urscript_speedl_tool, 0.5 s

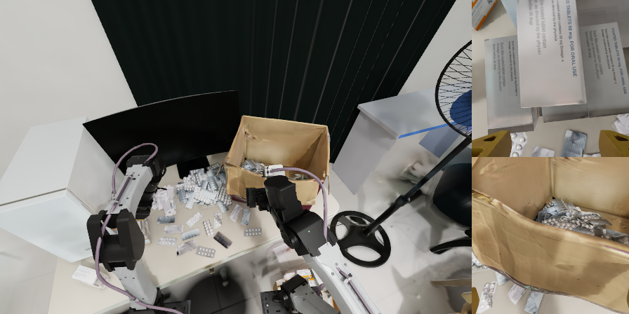R 89 551 374, -12 52 85, 99 3 12, 94. L -393 694 382, -54 82 -18, -31 1 95, 53. Camera 875, -2 73 68, 100 2 0

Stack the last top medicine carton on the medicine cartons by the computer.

speedl(in_tool([0.000, 0.000, 0.000, 0.00, 0.00, 0.00]), a=5) # right
rq_move(0) # right
speedl(in_tool([-0.007, -0.001, 0.032, 0.06, 0.00, -0.06]), a=5) # left
rq_move(108) # left
